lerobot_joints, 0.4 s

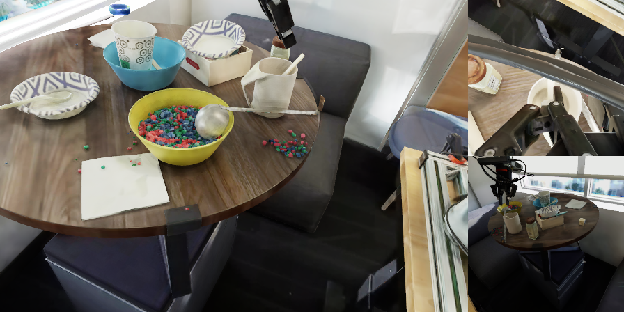R joints 5 9 -2 -106 -15 86 -27, 464 -45 171, -49 -28 -82, -52 85 2, 31. Camera 362 524 382, 21 -71 -67, -92 -37 10
{"j1.pos": 5.1, "j2.pos": 9.2, "j3.pos": -2.3, "j4.pos": -106.3, "j5.pos": -14.5, "j6.pos": 86.4, "j7.pos": -26.7, "grip.pos": 37}

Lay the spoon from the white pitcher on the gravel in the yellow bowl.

{"j1.pos": 5.0, "j2.pos": 11.6, "j3.pos": -2.6, "j4.pos": -105.6, "j5.pos": -18.5, "j6.pos": 85.6, "j7.pos": -29.0, "grip.pos": 38}
